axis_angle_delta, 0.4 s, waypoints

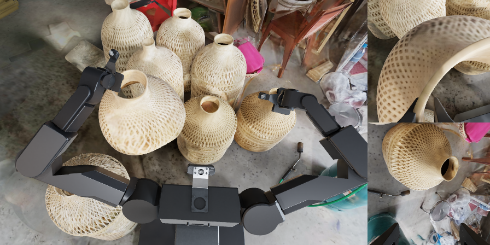R 464 -341 869, 53 -13 -84, 82 -18 55, 54. L 416 342 1008, 61 -11 -79, -26 -96 -7, 12. Camera -149 46 1683, 51 3 -86, 7 -100 0

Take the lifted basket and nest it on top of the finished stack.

right position: 0.2 0.1 -0.1; rotation: 0.51 -0.04 0.86 0.3; gripper: 5.6
left position: -4.2 5.6 0.7; rotation: -0.01 -0.16 0.99 5.3; gripper: 0.0
